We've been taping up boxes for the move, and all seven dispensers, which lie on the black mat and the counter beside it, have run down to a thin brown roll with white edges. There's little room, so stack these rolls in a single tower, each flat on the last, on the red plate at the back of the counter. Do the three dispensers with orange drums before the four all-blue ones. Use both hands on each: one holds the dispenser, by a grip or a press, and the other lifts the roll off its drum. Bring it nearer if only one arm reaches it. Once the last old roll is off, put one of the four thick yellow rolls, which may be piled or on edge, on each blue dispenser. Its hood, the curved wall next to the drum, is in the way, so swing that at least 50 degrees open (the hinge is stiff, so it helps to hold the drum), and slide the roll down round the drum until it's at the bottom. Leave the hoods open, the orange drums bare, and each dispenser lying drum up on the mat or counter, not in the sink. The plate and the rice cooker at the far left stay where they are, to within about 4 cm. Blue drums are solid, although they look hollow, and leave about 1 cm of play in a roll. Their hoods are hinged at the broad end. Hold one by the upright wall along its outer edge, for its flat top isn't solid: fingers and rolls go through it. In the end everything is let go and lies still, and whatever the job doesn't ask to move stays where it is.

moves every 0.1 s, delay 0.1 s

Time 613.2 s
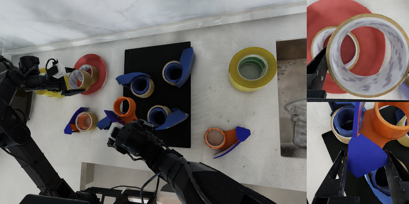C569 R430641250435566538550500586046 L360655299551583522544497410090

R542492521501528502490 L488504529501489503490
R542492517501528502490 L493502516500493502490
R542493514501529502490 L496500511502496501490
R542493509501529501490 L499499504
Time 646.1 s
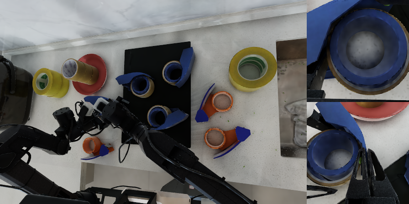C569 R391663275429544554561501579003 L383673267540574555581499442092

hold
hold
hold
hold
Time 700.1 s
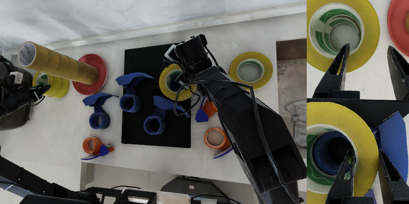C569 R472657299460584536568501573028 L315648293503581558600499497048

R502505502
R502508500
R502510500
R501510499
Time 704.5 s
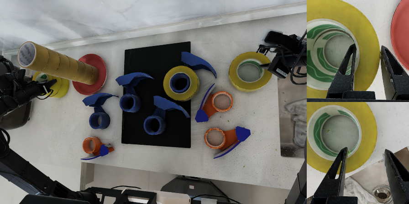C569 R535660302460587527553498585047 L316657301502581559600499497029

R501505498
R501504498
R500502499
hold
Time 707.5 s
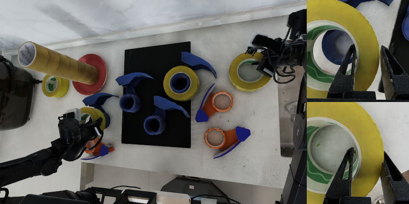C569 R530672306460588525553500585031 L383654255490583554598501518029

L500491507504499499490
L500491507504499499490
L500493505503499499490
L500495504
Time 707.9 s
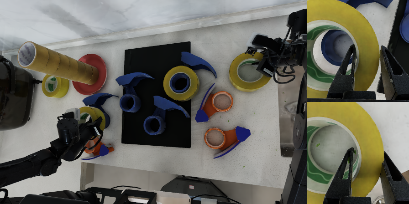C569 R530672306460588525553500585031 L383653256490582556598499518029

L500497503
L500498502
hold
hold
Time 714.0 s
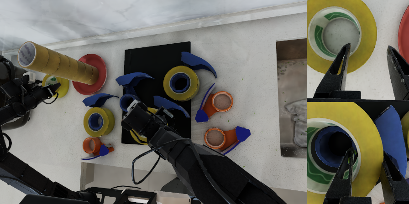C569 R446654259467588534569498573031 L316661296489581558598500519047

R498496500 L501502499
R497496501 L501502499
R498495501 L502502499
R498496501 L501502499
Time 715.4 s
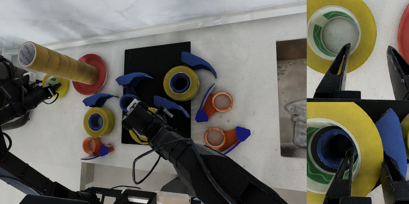C569 R446653259465587534569500572031 L316661296490581557598499519047

R501510498
R501512498
R502513498
R501514498
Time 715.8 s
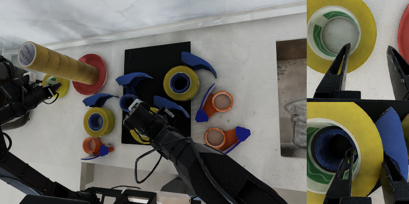C569 R446655259465587534570500572031 L316661296490581557598499519047

R501513498
R501511497
R501511497
R501512498
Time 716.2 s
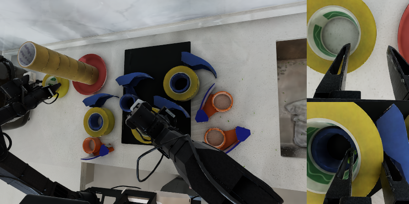C569 R446658259465587534570500572031 L316661296490581557598499519047

R501513498
R502514497
R501514497
R501514497
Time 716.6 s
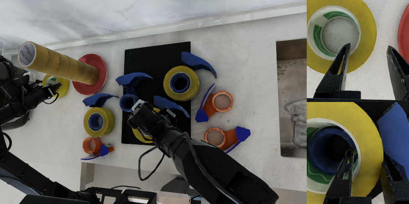C569 R446660259465587534570500572031 L316661296490581557598499519047

R501511497
R501508497
R501506498
R501504498
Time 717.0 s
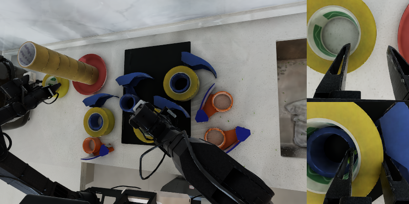C569 R446662259465587534570500572031 L316661296490581557598499519047

R501504498
R501504498
R501504498
R501503498
hold
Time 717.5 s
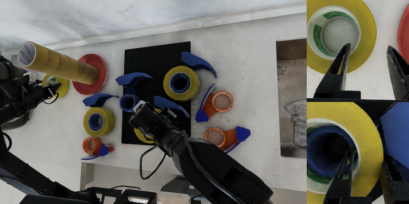C569 R446663259466588533569500572031 L316661296490581557598499519047

hold
hold
hold
R500500500500500500514 L499506504
R500500500500500500513 L497513508
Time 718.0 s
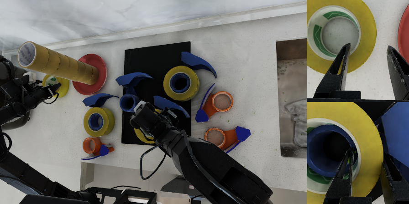C569 R446664259466588533569500572031 L316661296490581557598499519047

R502495498500500500510 L496521512
R506491494 L496525516
R511480490 L498519515
R515471485 L499512511
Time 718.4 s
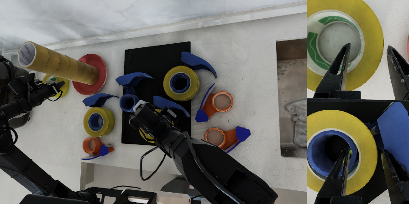C569 R447660259464587534569500572042 L314669300490582557598499518047

R525471482495500494500 L500504506
R535475481490500490500 L500499503
R541482476490501489500 L500498502501500500460
R544486471491501491500 L500498502501500500460
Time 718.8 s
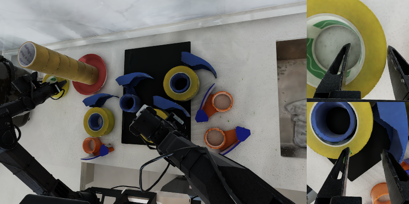C569 R457652251473593526569500573042 L314671302491582557598499518040

R541488466499500498500 L499498501501499501467
R535487465507501506500 L500499500500500501471
R528484466511501510500 L500499500500500500471
R524482468511500510500 L500500500500500500471
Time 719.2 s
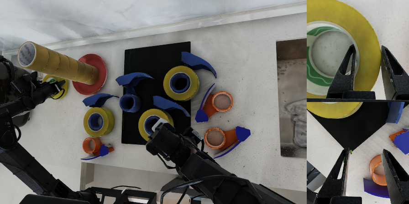C569 R471648240473592527569500572042 L314671302490581557598499518029

R518485476507500506500
R513489483503500503500
R506493492
R504498496
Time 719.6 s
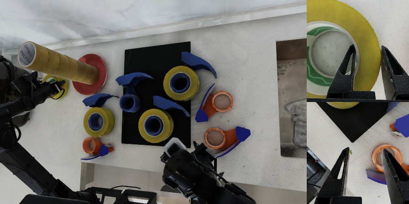C569 R476643233465587534569500572042 L314671302490581557598499518029

R503501498
R503502498
R503503498
R502503498
R502502498
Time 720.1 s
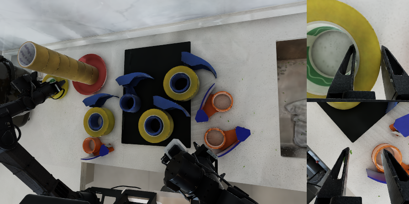C569 R477642232464587535569500572042 L314671302490581557598499518029

R501502498
hold
hold
hold
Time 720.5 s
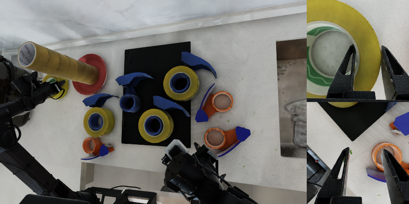C569 R477642232465587534569500572042 L314671302490581557598499518029

hold
L500493500
L500487500
L503470496501498500490
L506454494503496501490
L516442485507494503490
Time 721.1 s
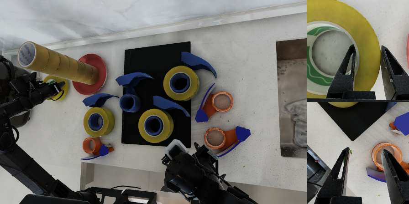C569 R477642232465587534569500572042 L316668299491584554598497521029

L525439477509493504490
L538449469508493503490
L544458467507492502490
L550464469506493502490
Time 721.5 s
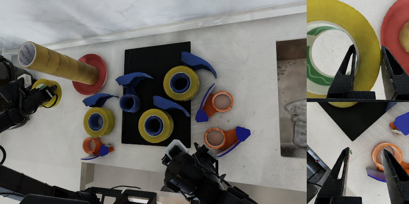C569 R477642232465587534569500572042 L324651291482579558595499531029

L553466471506494502490
L558469476506495502490
L561472478506496502490
L566478482503498500490
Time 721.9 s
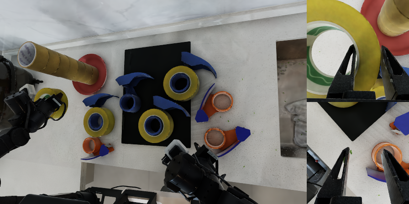C569 R477642232465587534569500572042 L347639278470575559589500545029

L567481484502498499490
L569484491501498499490
L571485496500499499490
L572490501499500498490
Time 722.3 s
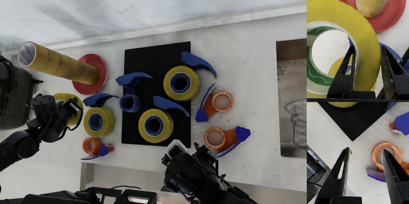C569 R477642232465587534569500572042 L372634272466575556586500552029

L573494504498500498490
L571499509497499498490
L570503512497500498490
L565512515497499498490
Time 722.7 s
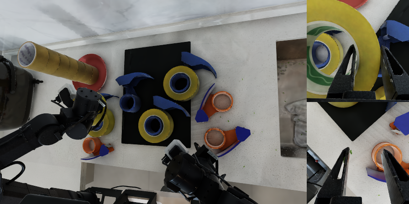C569 R477642232465587534569500572042 L399634274467579552584499555029

L561519516498499498490
L541529512499499499490
L524535508
L508526504
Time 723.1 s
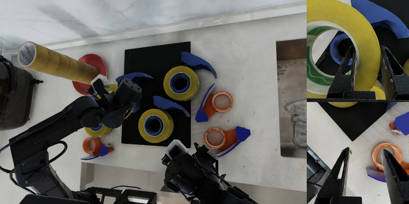C569 R477642232465587534569500572042 L419644279468582548583499556029

L500518502
L496506502
L497499502
L499496502
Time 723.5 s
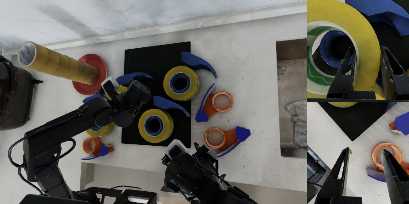C569 R477642232465587534569500572042 L420652279468582548583500556029

L499496502
L499496502
L499496502
L499496502
L499496502
L499497502
hold
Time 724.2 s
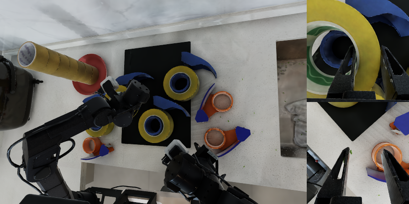C569 R477642232465587534569500572042 L420651280468581548583499556029

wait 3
L499503501499499500490
L499505503498499499490
L498508503
L498508501
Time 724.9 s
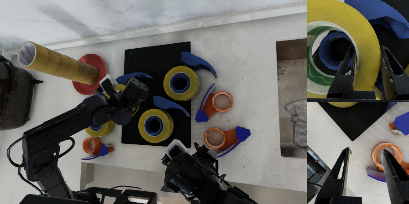C569 R477642232465587534569500572042 L420651281468582548582499557029

L500509499
L501511497
L501512497
L500512497
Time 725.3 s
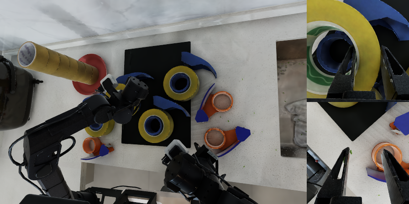C569 R477642232465587534569500572043 L419653282468582548582498557029

L500512498
L500512498
L500512497
L500512497
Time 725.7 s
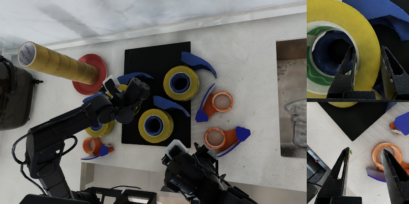C569 R477642232465587534569500572043 L419656282468582548582498557029

L500512497
L500512498
L500512498
L500512498
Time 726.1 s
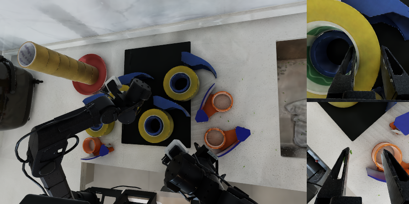C569 R477642232465587534569500572043 L419659282468582548582498557029

L500512497
L500511497
L500508497
L500506497
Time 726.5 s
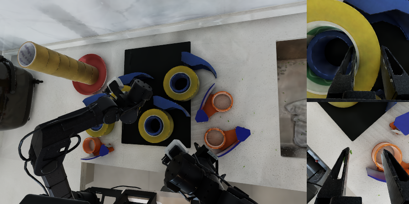C569 R477642232465587534569500572043 L419661282468582548582499557029

L500504498
L500504498
L500504498
L500504497
L500503498
L500502499
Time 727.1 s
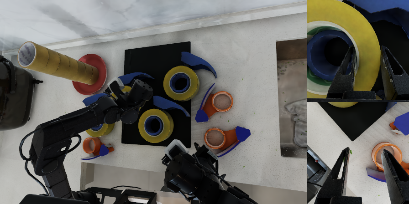C569 R477642232465587534569500572043 L419662281468582547582499557029

hold
hold
hold
L500500500500499500514
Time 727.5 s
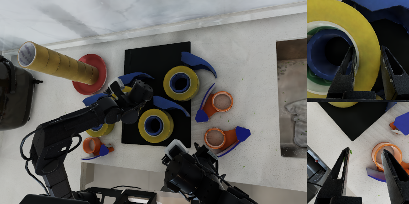C569 R477642232465587534569500572043 L419663281468582547582499557029

L500500500500499500514
L500500500500500500512
hold
L500502499
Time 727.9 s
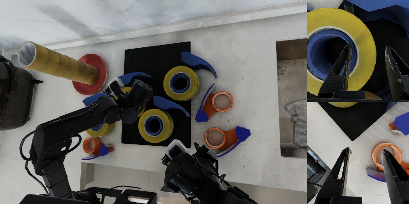C569 R477642232465587534569500572043 L419662282468582547582499557042

L500502499
L500502499
L501496498
L502490496
L506478492
L510466489
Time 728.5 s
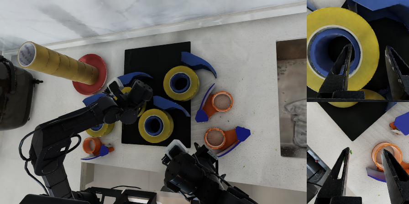C569 R477642232465587534570500572043 L419661280467582546582501558042

L511460491
L508460494
L505469498
L505478499
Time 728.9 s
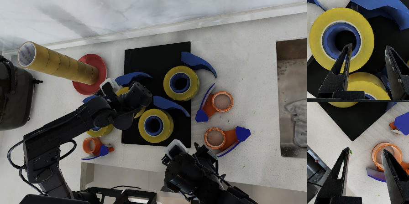C569 R477642232465587534570500572043 L421649277467582546582501557042

L503489499
L503496499
L502498500
L501498500
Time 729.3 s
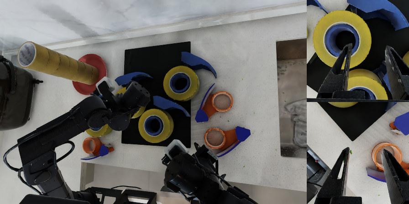C569 R477642232465587534570500572043 L422643277468582547582500557042

hold
hold
hold
hold
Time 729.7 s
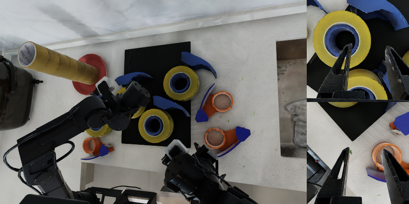C569 R477642232465587534570500572043 L422643277468582547582500557042

hold
hold
hold
hold
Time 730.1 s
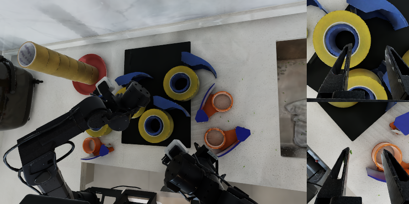C569 R477642232465587534570500572043 L422643277468582547582500557042

hold
hold
hold
hold
